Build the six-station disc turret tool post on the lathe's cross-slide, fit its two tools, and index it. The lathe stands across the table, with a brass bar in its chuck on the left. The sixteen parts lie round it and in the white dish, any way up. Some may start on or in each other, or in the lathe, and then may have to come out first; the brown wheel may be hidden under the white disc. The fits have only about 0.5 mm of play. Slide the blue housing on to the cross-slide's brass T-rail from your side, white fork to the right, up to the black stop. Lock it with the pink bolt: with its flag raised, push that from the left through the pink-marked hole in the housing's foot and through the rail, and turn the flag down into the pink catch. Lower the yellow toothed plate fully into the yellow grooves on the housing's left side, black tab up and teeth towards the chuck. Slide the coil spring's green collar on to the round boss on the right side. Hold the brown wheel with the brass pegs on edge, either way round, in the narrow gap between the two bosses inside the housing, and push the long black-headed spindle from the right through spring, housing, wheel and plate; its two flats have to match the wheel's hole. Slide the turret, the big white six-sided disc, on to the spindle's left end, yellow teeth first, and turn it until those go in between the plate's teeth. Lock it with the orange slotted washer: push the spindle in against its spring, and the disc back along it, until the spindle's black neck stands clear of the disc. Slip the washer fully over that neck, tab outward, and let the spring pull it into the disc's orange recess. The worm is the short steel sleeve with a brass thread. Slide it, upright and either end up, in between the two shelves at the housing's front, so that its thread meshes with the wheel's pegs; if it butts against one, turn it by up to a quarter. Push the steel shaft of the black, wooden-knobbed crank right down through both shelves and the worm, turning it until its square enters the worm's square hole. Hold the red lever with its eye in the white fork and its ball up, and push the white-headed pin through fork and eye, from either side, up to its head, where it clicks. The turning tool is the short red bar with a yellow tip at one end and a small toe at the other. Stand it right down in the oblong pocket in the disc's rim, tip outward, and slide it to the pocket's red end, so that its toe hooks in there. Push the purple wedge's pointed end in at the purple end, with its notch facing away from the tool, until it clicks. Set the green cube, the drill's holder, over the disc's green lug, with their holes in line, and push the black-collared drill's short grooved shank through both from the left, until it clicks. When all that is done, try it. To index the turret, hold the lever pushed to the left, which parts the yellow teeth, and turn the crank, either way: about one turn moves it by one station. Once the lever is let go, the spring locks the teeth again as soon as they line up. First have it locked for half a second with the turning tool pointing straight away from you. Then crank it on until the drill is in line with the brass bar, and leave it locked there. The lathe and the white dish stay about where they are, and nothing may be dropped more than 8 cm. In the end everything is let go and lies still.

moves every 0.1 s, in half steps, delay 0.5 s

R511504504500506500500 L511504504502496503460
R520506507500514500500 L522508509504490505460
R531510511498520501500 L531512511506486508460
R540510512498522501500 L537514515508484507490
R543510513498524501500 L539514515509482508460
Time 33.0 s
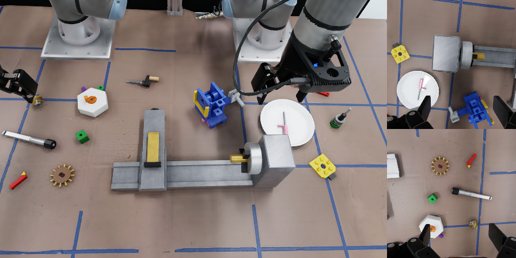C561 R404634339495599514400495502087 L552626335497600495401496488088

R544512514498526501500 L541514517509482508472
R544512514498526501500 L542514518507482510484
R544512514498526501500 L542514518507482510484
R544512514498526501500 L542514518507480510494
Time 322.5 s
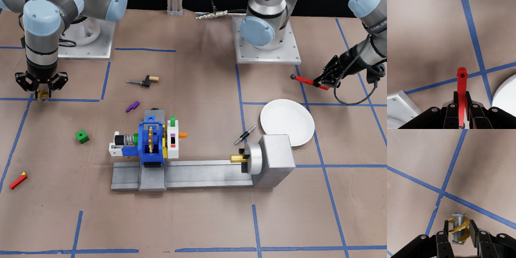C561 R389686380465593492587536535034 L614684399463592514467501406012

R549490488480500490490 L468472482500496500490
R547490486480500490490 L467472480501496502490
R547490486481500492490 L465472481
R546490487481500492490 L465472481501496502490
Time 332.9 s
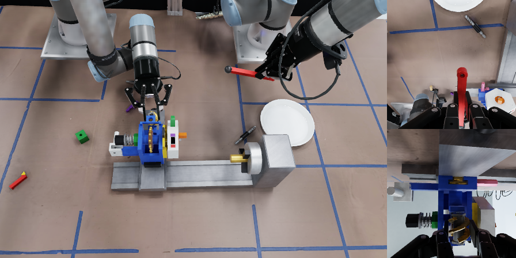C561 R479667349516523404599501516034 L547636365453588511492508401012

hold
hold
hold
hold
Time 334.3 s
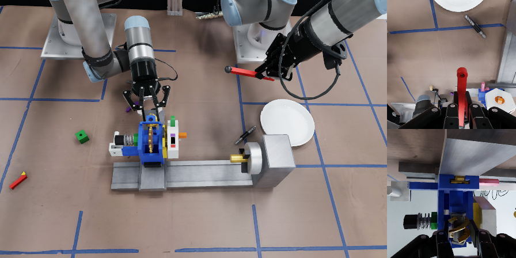C561 R478667347520523405598500520034 L547636365453588511492508401012

R501500492
R501500492500506500490
R501500492500508500490
R500500493500508500490
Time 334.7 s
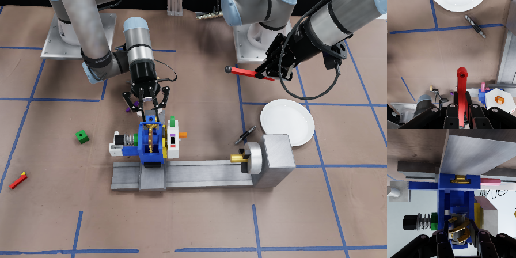C561 R478667346520522405598500521034 L547636365453588511492508401012

R500500493500510500490
R501500492500512500490
R500500493500512500490
R501500494500508500490
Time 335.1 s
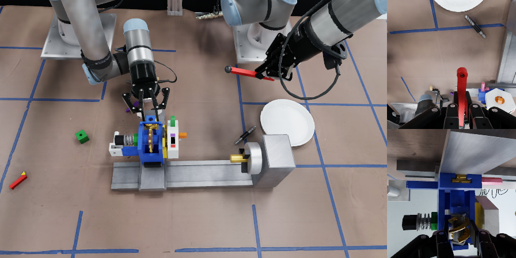C561 R478667345519521404598500520034 L547636365453588511492508401012

hold
hold
hold
hold
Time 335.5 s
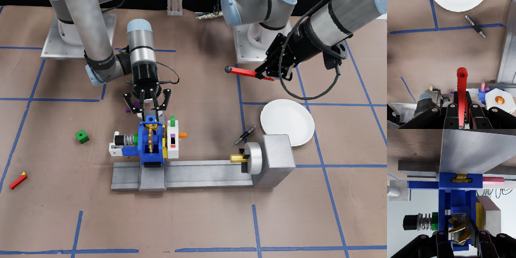C561 R478667344515521404599500516034 L547636365453588511492508401012

hold
hold
hold
R500500500500500500514
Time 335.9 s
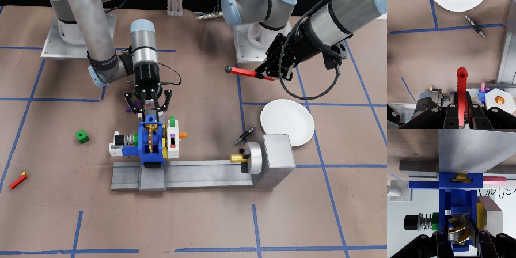C561 R479667344513521403599500514034 L547636365453588511492508401012

hold
hold
hold
hold
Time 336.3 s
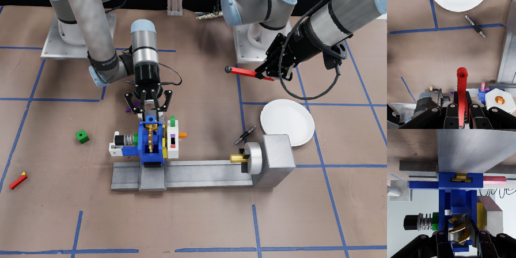C561 R479667344513521403599500514034 L547636365453588511492508401012

R500500500500500500492
R500500500500500500489
R500500500500500500489
R500500500500500500489
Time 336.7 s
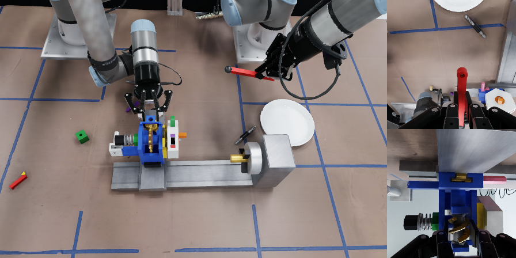C561 R479667344513521403599500514046 L547636365453588511492508401012

R500500500500500500493
hold
hold
hold
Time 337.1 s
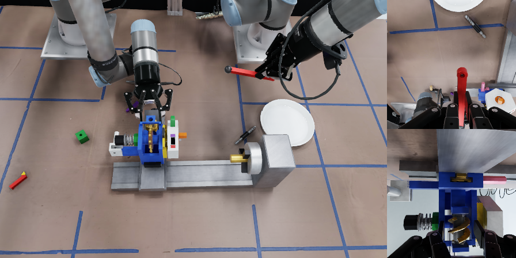C561 R479667344513521403599500514044 L547636365453588511492508401012

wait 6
R497500512
R497498525
R495498536
R496496541
R494494545503502498490
R493490546505502496490
R491488547506504495490
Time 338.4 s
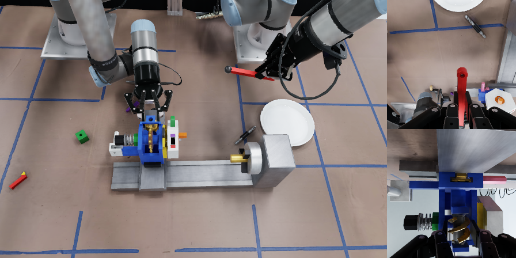C561 R478667344513521403599500513037 L547636365453588511492508401012

R493488543508504494490
R488482534516510485494
R487476525525516476500
R483470518534520469500
